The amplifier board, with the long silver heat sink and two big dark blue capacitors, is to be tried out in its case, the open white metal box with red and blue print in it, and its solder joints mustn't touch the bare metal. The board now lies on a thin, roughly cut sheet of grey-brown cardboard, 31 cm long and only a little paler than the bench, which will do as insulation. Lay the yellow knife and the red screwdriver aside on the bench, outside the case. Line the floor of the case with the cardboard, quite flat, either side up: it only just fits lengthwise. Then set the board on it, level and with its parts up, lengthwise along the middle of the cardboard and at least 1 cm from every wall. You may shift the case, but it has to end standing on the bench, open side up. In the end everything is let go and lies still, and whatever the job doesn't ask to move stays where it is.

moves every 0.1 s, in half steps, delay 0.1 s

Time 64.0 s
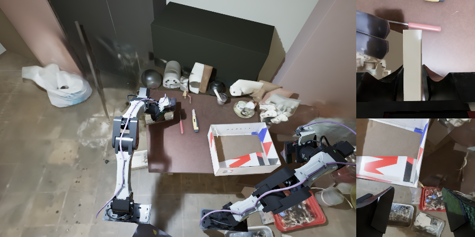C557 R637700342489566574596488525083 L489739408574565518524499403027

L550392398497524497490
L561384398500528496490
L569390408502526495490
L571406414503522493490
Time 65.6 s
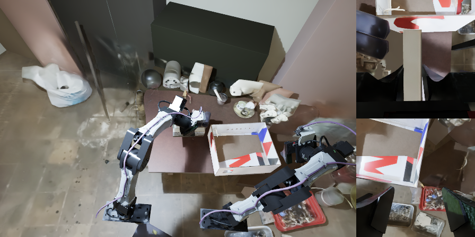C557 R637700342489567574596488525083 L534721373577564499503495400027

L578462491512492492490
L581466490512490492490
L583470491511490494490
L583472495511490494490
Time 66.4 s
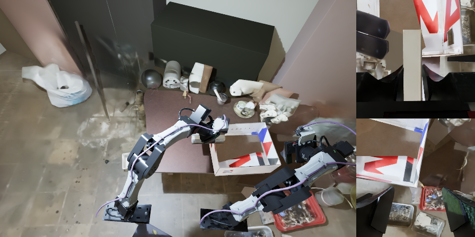C557 R637700342489567574596488525083 L559719362578563500503496400027

L596484506512490492490
L593482507512490492490
L596480506513490490490
L598478506513488490490
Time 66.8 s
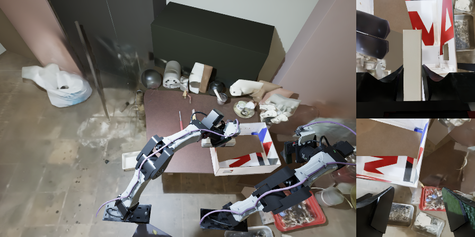C557 R637700342489567574596488525083 L571720357578563500502496400027

L593478507513488490490
L595480503512488492490
L595486499511488494490
L583488500509488495490
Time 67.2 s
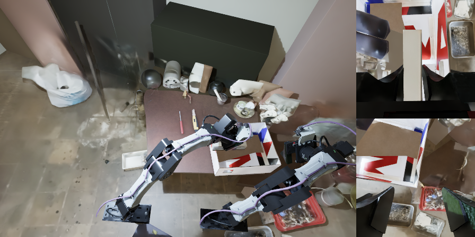C557 R637700342489567574596488525083 L586720354579561501502499400027

L572512500506488501490
L564534500503488503490
L544534509505488504490
L527554512501488507490
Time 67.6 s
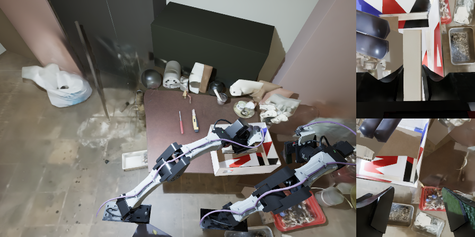C557 R637700342489567574596488525083 L597724350579562501502499400027

L515564515501488507490
L514540524505488504490
L515546524505490502490
L520550524506490501490
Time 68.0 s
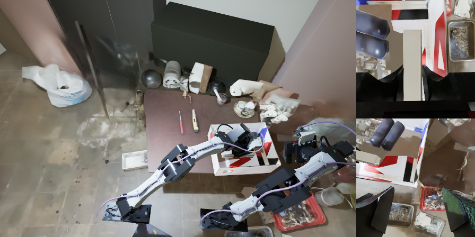C557 R637700342489567574596488525083 L596736349574567499504495400027

L523558528507492499490
L525568528507492499490
L524564535511492496490
L524552539512492492490
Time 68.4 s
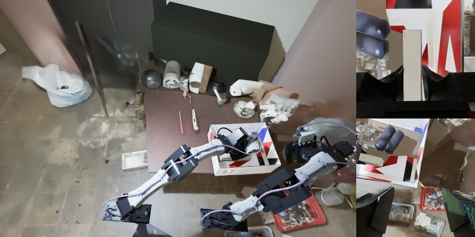C557 R637700342489567574596488525083 L596750349571571497504492400027

L524522539514492489490
L527508543515492485490
L527504543515492485490
L525506542515492487490
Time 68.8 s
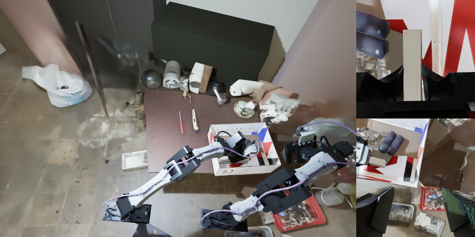C557 R637700342489567574596488525083 L597755350572570498504493400027

L518518539513492490490
L514520537512492492490
L514512537512492492490
L510510535511492494490
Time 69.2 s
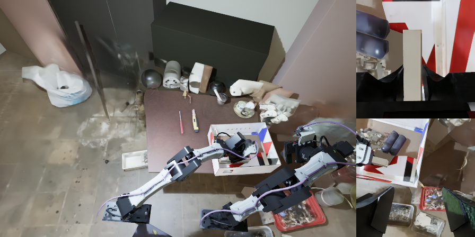C557 R637700342489567574596488525083 L598758350573568499504494400027

L512512538512492492490
L512514538512492492490
L513518541512492492490
L511516540512492492490
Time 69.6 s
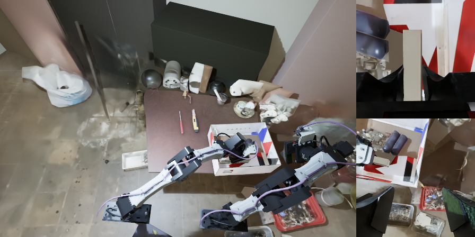C557 R637700342489567574596488525083 L599760351574567499504495400027

L508512536510492493490
L504510535509492495490
L502510534508492497490
L502510534508492497490
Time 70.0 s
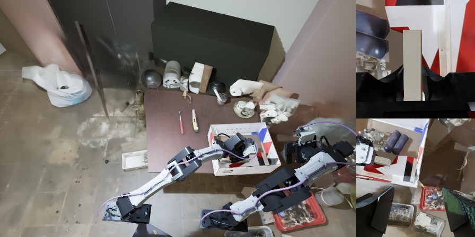C557 R637700342489567574596488525083 L600760352575566500504496400027

L502510534508492497490
L500508529508494497490
L498506523505494498490
L497504516
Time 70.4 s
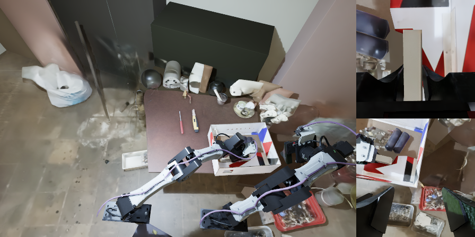C557 R637700342489567574596488525083 L601761354576564503505498400027

L498502510
L498504505
L499504502
hold
L497506501
L497508501
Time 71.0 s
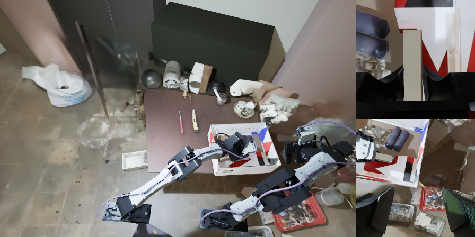C557 R637700342489567574596488525083 L601761355577564504506499400027

L498508499
L496510498
L497508497499500502525
L497508497499500502525
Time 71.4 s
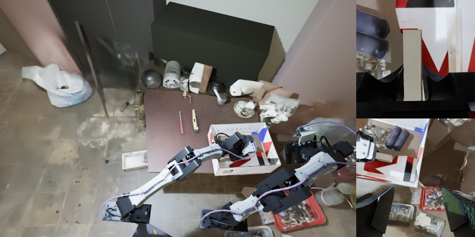C557 R637700342489567574596488525083 L601761356577564505507499400029

L497510497499502502523
L489518484494504508500
L488502477491504509500
L487482475491504509500
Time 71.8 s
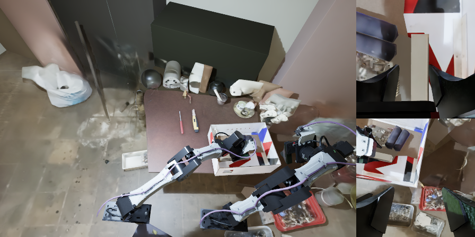C557 R637700342489567574596488525083 L601759359578562508508503400051

L486460476492504507500
L486434476493504506500
L486406478496504505500
L483380479
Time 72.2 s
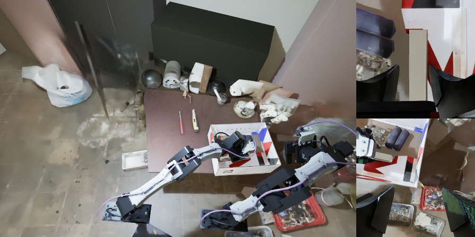C557 R637700342489567574596488525083 L600759358576564507508501400051

L474354480498504499500
L461346478
L448352475495502502500
L439360475493502506500
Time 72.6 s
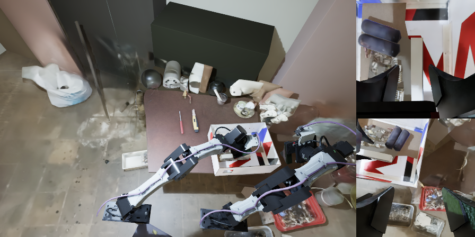C557 R637700342489567574596488525083 L598739358578562508508503400051

L441386471490504507500
L446408469490504509500
L456446465490506509500
L466472463489506510500
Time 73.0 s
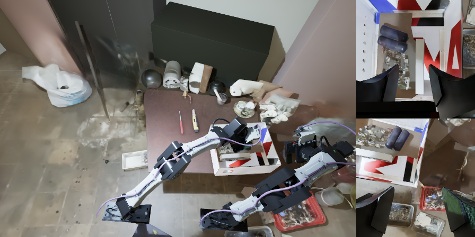C557 R637700342489567574596488525083 L593724359578561510510504401051

L472486464490508509500
L478484466490506507500
L481480470491506505500
L481478470491506505500
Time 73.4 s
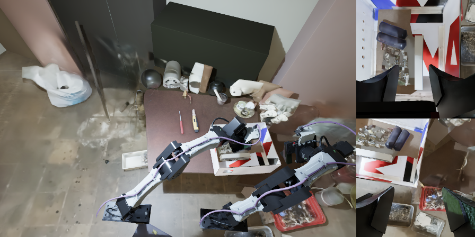C557 R637700342489567574596488525083 L591725358577564509509503400051

L486476472492506503500
L492476479496504500500
L497486488
L500498491
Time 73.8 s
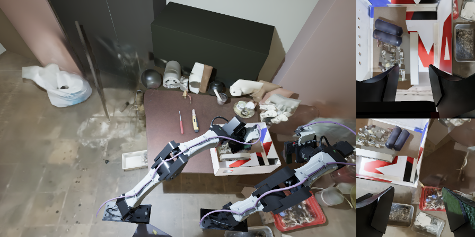C557 R637700342489567574596488525083 L590721355576564506507501400051

L502510496
L501512498
L502510501
L502510501
